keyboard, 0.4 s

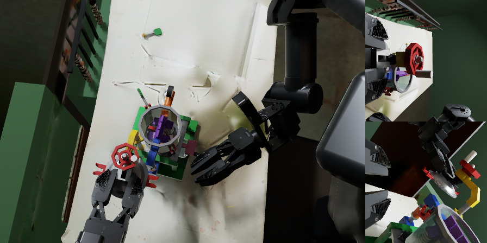R 36 941 154, -85 18 -49, -24 70 67, 25. L -133 868 139, 21 25 95, 98 0 -22, 31. Camera 1105, 0 96 30, 100 0 0

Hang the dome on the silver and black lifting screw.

L> d2 r1 w5 x15
